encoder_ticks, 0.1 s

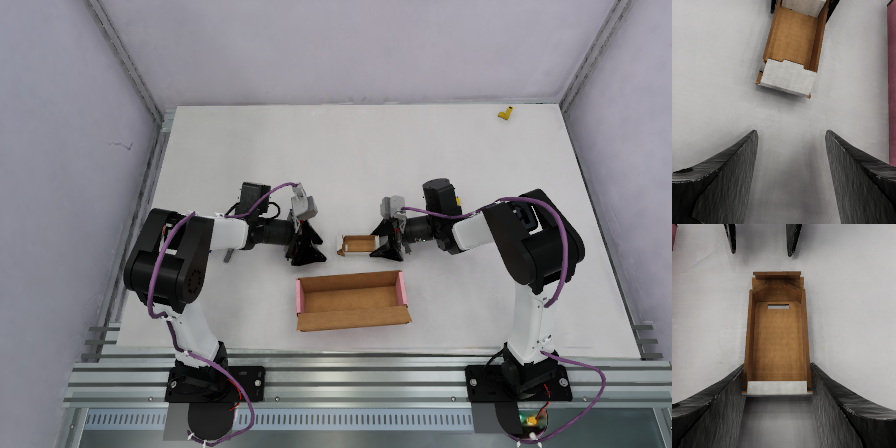R joints 22 114 47 27 -62 -37, 310 -30 18, 0 95 -31, 100 0 0, 45. L joints -13 105 45 5 59 36, 299 94 25, 8 -91 -41, -95 -20 24, 51. Camera -167 21 946, 50 4 -87, 0 -100 -4
2299,3342,2579,2354,1341,1628,45,1895,3237,2556,2102,2723,2454,51

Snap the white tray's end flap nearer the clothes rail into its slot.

2299,3342,2579,2354,1341,1628,38,1891,3169,2525,2194,2626,2112,32
